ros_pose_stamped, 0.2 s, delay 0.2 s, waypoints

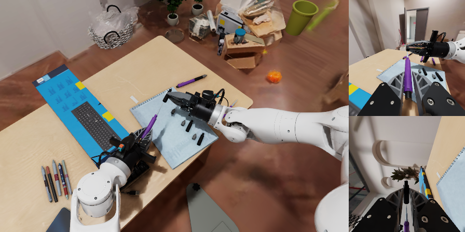R 520 -276 148, 89 44 10, 13 -3 -99, 13. L 467 -147 130, 41 -87 -28, -91 -42 0, 14. Camera 155 2 763, 40 -34 -85, -64 -77 0
right_pose: {position: {x: 0.5198, y: -0.2762, z: 0.1481}, orientation: {x: -0.583, y: 0.330, z: -0.421, w: 0.612}}
right_gripper: {position: 0.0130}
left_pose: {position: {x: 0.4670, y: -0.1472, z: 0.1304}, orientation: {x: 0.674, y: -0.431, z: 0.507, w: 0.322}}
left_gripper: {position: 0.0140}

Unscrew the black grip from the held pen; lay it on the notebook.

right_pose: {position: {x: 0.5212, y: -0.2903, z: 0.1281}, orientation: {x: -0.660, y: 0.381, z: -0.364, w: 0.536}}
right_gripper: {position: 0.0000}
left_pose: {position: {x: 0.4669, y: -0.1463, z: 0.1312}, orientation: {x: 0.672, y: -0.434, z: 0.507, w: 0.322}}
left_gripper: {position: 0.0000}
